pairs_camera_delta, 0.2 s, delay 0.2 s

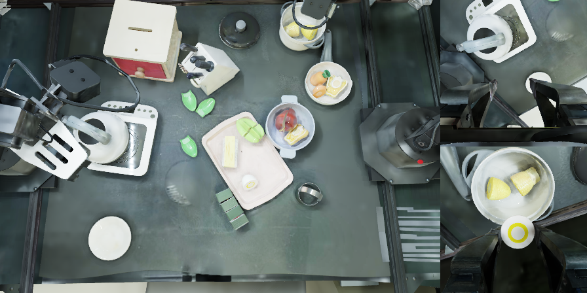R 221 -354 680, 1 10 99, -94 -34 5, 35. L -252 11 471, -2 21 98, 79 60 -11, 42. Camera 708, 1 -20 -98

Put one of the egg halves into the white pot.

R: position x=+4 y=-7 z=+9 rotation rx=+0.0 ry=+0.2 rz=-1.6 grip=-15 | L: position x=+0 y=+0 z=+0
